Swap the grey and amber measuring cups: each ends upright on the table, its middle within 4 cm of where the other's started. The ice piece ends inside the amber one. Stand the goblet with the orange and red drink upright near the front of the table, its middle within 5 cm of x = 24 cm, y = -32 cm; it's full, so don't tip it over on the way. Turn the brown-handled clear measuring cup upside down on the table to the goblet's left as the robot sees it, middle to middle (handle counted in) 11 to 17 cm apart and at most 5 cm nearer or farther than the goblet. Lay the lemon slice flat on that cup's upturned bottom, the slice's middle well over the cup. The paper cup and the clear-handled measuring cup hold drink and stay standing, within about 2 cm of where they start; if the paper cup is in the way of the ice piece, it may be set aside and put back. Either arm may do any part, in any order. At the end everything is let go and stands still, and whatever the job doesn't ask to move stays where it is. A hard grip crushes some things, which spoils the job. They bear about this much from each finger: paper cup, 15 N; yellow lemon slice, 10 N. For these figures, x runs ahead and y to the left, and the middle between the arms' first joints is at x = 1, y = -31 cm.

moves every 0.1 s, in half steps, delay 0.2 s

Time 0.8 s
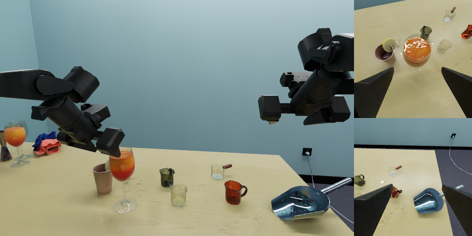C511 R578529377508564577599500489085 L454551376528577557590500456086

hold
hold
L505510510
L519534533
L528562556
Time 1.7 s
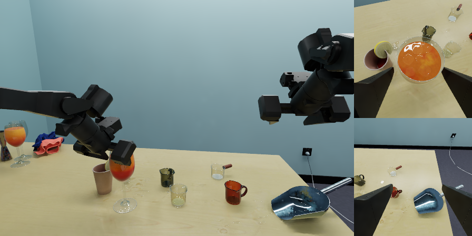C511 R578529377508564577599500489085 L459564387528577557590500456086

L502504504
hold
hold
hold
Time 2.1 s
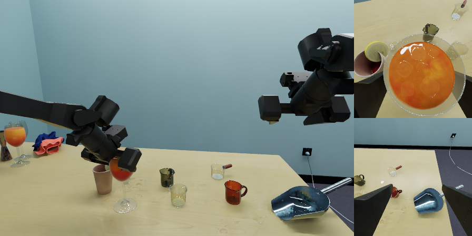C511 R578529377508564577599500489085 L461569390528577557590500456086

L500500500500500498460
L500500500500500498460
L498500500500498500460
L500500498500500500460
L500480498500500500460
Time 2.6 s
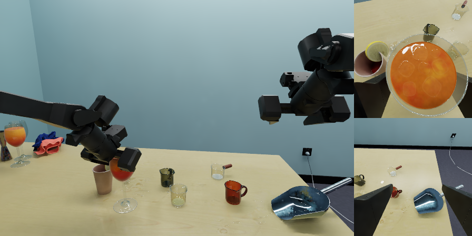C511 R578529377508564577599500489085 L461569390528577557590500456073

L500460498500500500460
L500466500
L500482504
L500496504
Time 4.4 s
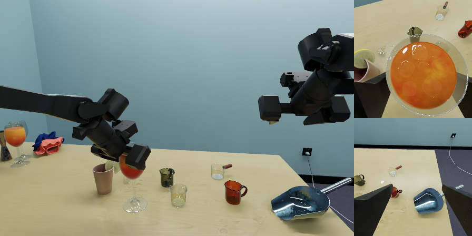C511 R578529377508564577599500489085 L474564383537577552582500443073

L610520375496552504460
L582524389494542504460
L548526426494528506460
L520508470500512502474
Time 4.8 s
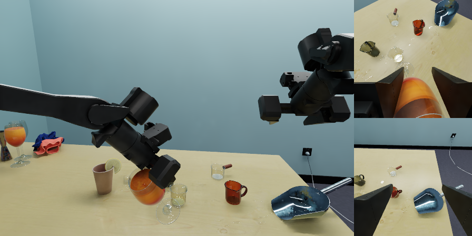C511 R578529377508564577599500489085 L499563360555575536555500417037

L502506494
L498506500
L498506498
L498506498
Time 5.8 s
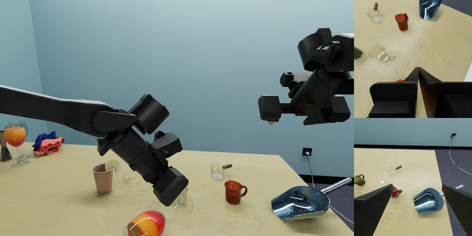C511 R578529377508564577599500489085 L503565353556577530548500412000

L450464522500482500540
L426446532500476500540
L418442533500474500540
L412436535500470500539
L414436535500470500528
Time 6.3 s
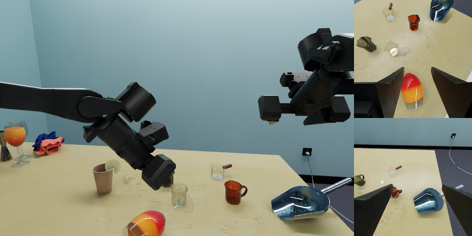C511 R578529377508564577599500489085 L493558358552577537558500419053

L414438535500472500507
L414438533500472500500
L414436533500472500500
L414436535500472500500
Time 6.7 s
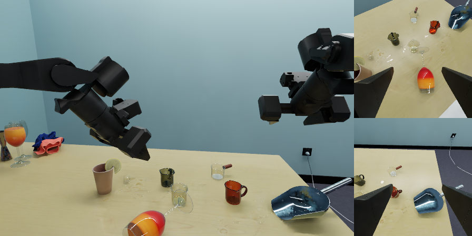C511 R578529377508564577599500489085 L476545365543577547574500432086

L416438533500472498500
L416438533500472500500
L416438533500470500500
L414438535500470500500
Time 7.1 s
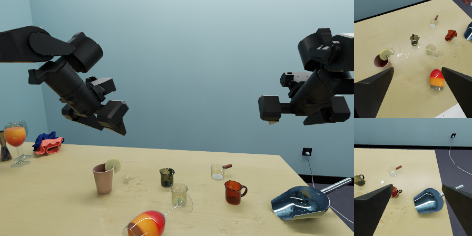C511 R578529377508564577599500489085 L459532373533577555586500448086

L426444530500476500500
L434450525500478500500
L465474515500488500500
L491490507
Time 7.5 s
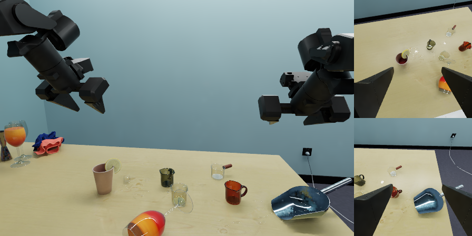C511 R578529377508564577599500489085 L442520379522577560594500466086

hold
hold
R496502502498498498500
R481508508495488492500
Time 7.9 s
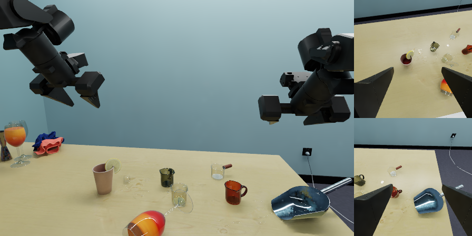C511 R578529377508564577599500489085 L440518381520577561595500469086

R461518515489478485500
R441528521482466477500
R426536524478456472500
R408542523477446466500
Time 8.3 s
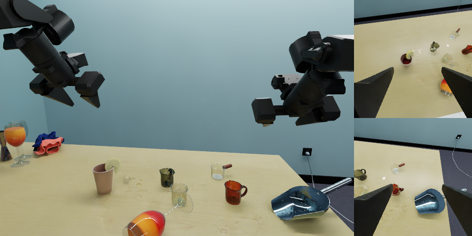C511 R573531379505567574600493500085 L440518381520577561595500469086

R391548519477436460500
R376554510474428456500
R366560501474422452500
R359564489476416450500
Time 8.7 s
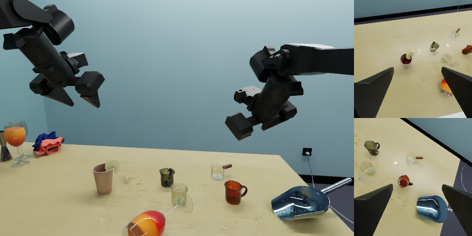C511 R553540383495578562587473541085 L440518381520577561595500469086

R356564475478412450500
R356566461480410449500
R361566447482410451500
R369566436484410453500
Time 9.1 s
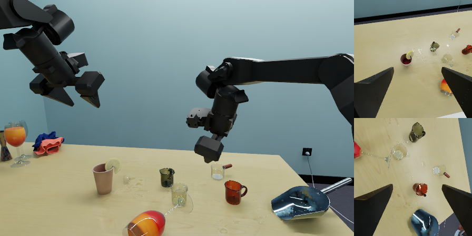C511 R525553380492590543536462585085 L440518381520577561595500469086

R380564429486412455500
R396558426489418459500
R412554427489428463500
R426546432491436469500
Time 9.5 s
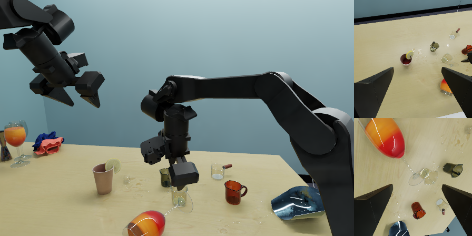C511 R499566367499595530468472590085 L440518381520577561595500469086

R443536442494448474500
R460528457496462480500
R478514474497478488500
R491504491500492496500
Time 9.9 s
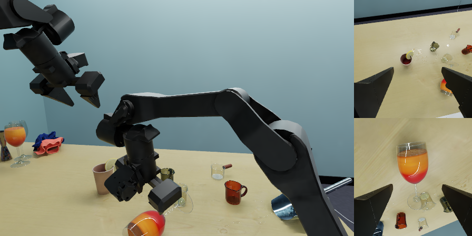C511 R485575354507596525429487570085 L440518381520577561595500469086

hold
hold
hold
hold
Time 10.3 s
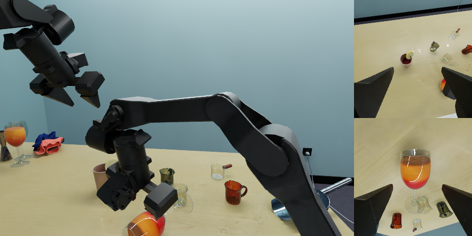C511 R483576352509596525424490565085 L440518381520577561595500469086

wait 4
R500524506
R502574520
R506614526
R510600519
R505548508
R500510502
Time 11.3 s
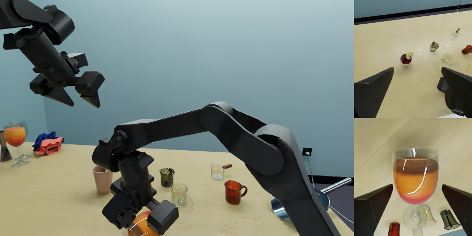C511 R484591355509596526425490565085 L440518381520577561595500469086

hold
hold
hold
hold
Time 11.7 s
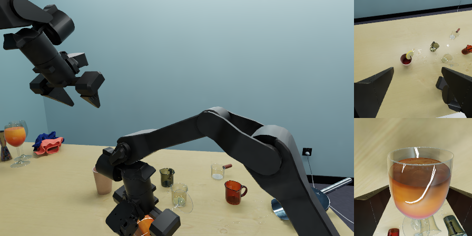C511 R485595356509596525425490565085 L440518381520577561595500469086

R500498500500498500460
R500498500500498500460
R500500500498498500460
R500500502500500500460
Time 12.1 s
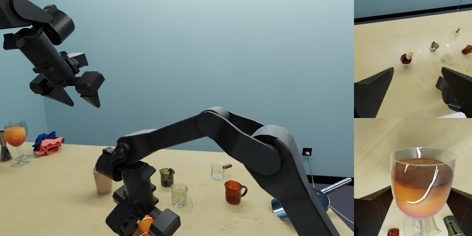C511 R485595356509596525425490565074 L440518381520577561595500469086

R498500500500500500460
R500498500500500500460
R502494498
R502488494
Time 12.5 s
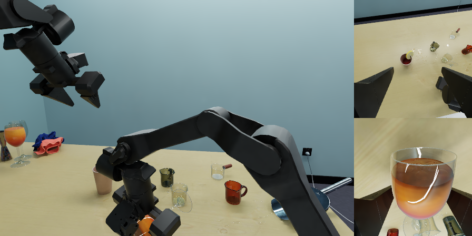C511 R485595356509596525424491565074 L440518381520577561595500469086

R503480490
R503474490
R504474494501506510490
R504476500499512518490
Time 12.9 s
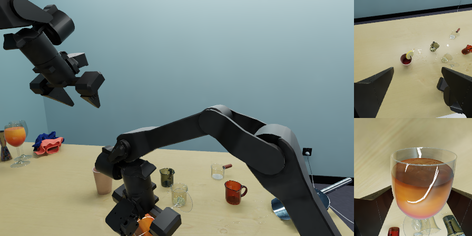C511 R485592354509597524424491564074 L440518381520577561595500469086

R506476502498516522490
R506474502498516522490
R506474500498514522490
R506474502498514524490
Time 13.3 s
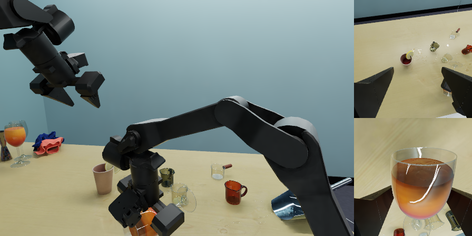C511 R486588354500597523431484570074 L440518381520577561595500469086

R506474500498516524490
R506472502498518524490
R506470502498518526490
R506470498498518528490
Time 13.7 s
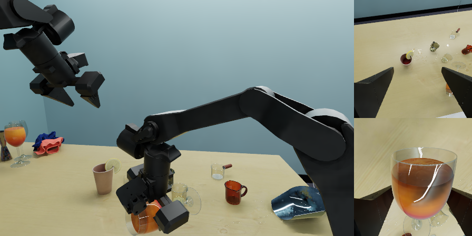C511 R488583354487597522442475578074 L440518381520577561595500469086

R508470499496520528490
R508468501496520528490
R508468499498520530490
R508470501499520532490
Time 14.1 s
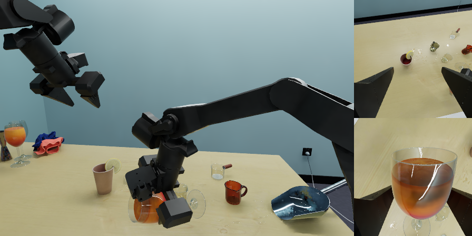C511 R489577354473593523459467585074 L440518381520577561595500469086

R508472501497522532490
R506472502497522532490
R508472501497522532490
R508472499497522534490
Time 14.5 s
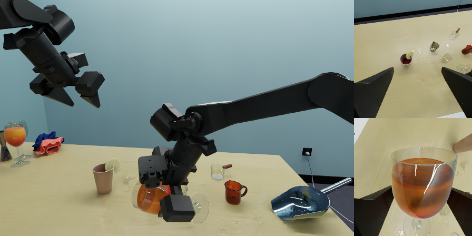C511 R491572354457586527480462590074 L440518381520577561595500469086

R510474499497522534490
R510474501497522534490
R508476501497522532490
R508480501497522532490
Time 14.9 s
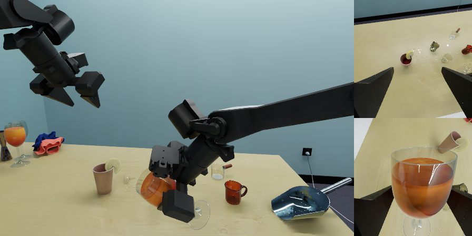C511 R493567354444576533503463593074 L440518381520577561595500469086

R508484501499520532490
R508488501499520532490
R510492501499520532490
R508492499496520530490
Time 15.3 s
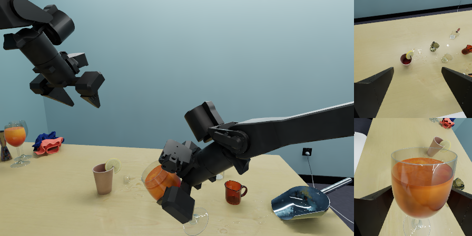C511 R495564354434563541525467591074 L440518381520577561595500469086

R504496502497512518490
R504494502499512518490
R508494501500514522490
R506496502499512518490
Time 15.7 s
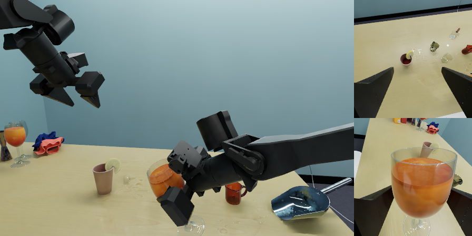C511 R496564354430553548541475588074 L440518381520577561595500469086

R504492502499510518490
R506494502498514520490
R508494501498516524490
R508494501498516526490
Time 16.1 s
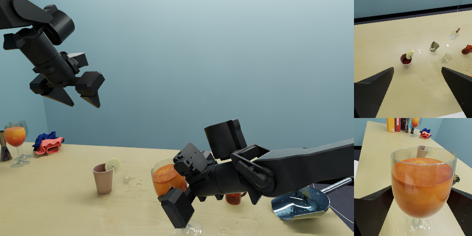C511 R498563354428544553551482584074 L440518381520577561595500469086

R508494501498516524490
R506494502498516524490
R506492504498516522490
R508494503500514522490
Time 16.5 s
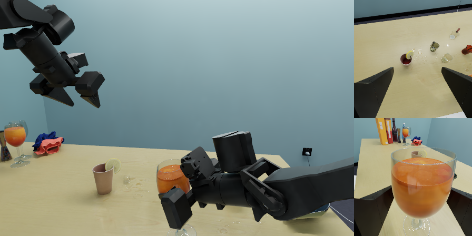C511 R499563354428534561562493578074 L440518381520577561595500469086

R504494502499508514490
R502494500500504506490
R500494500
R498494502
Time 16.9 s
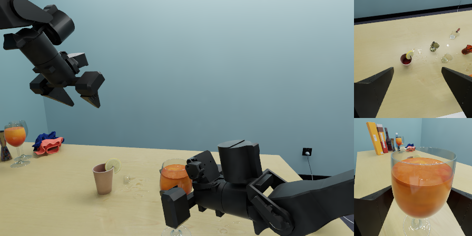C511 R500563355430526566569501573074 L440518381520577561595500469086

R500496502
R500494502
hold
hold
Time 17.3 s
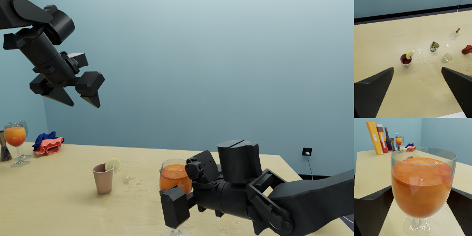C511 R500563354430526566569501572074 L440518381520577561595500469086

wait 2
R500504500
R498508500
R500508500
R500508500
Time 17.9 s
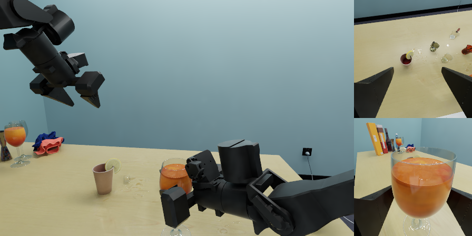C511 R500563355430525567569501572074 L440518381520577561595500469086

R500512500
R502512502
R500508500
R500506500
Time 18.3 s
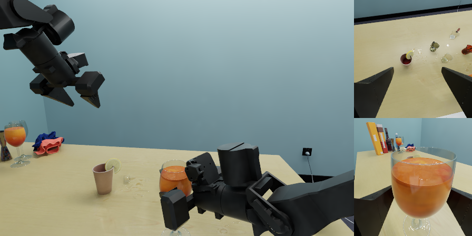C511 R500564355430525567569501572074 L440518381520577561595500469086

R500506500
R500510500
R500508500
R500508500
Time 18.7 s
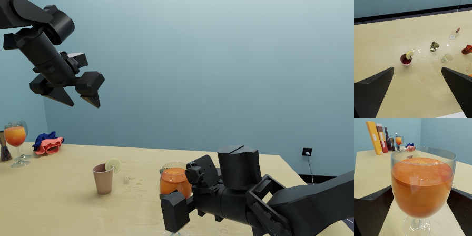C511 R500565355430525567569501572074 L440518381520577561595500469086

R500510502
R500512500
R500510500
R498510500
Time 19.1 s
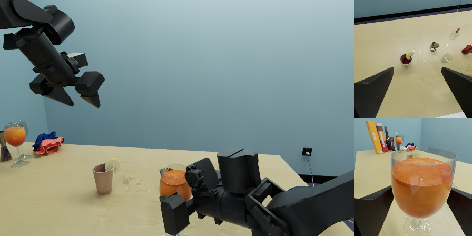C511 R500567355430525567569501572074 L440518381520577561595500469086

R500510500
R502510500
R502514500
R500516500
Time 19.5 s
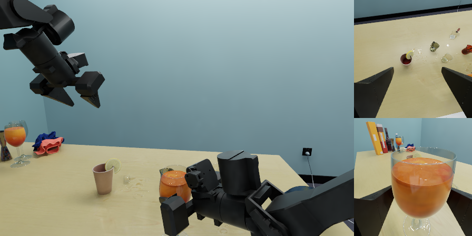C511 R500567355430524567569501572074 L440518381520577561595500469086

R502516500
R502514498
R502512498
R502512498
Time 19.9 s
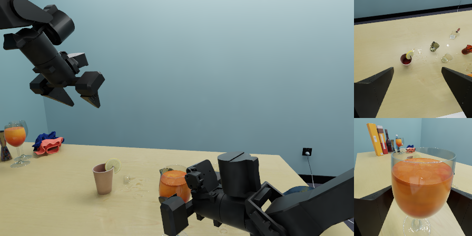C511 R499567355429523567569501572074 L440518381520577561595500469086

R502514498
R502514498
R500500500500500500490
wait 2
R500504500
R502502500500500498514
R500500500500500500513
R517480485500500500513
R530454472
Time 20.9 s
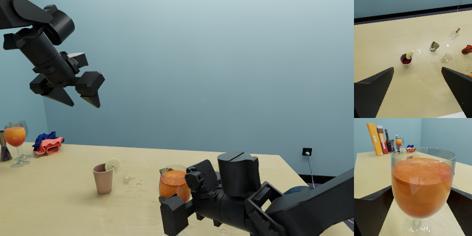C511 R500567355429523567569501572080 L440518381520577561595500469086

R543432460
R549420454
R555416464500506500500
R558420475500510500500
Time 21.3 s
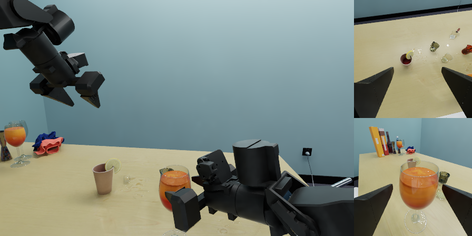C511 R506558349429523567569501572086 L440518381520577561595500469086

R568422499500520500500
R576424516500526500500
R578424524500530502500
R576424522500530502500
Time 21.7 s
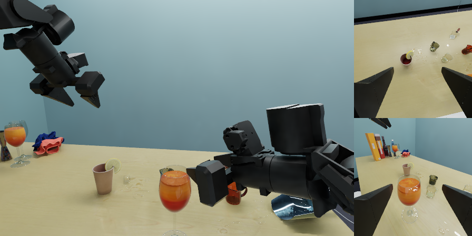C511 R518542346436524573576500566086 L440518381520577561595500469086

R576424522502530502500
R578426524502530500500
R570434523500526500500
R560440519500524500500
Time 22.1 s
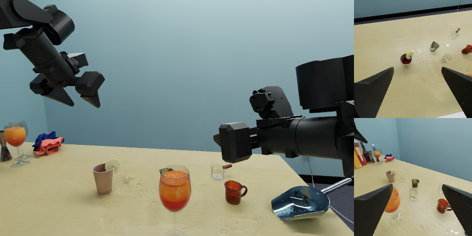C511 R534527351453523585588501548086 L440518381520577561595500469086

R533464509502512500500
R512488503
hold
hold
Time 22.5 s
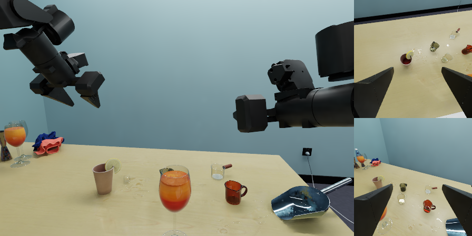C511 R544518354465523591593500536086 L440518381520577561595500469086

hold
hold
L507506509500504500500
L527524540498512502500
L554554578496522504500
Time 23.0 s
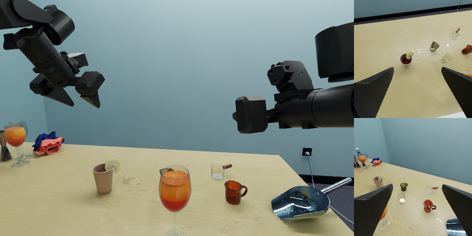C511 R544519354464523590593500537086 L440518381520577561595500469086

L585584606494534504500
L605614616494542506500
L617640615494546506500
L624660601494548504500
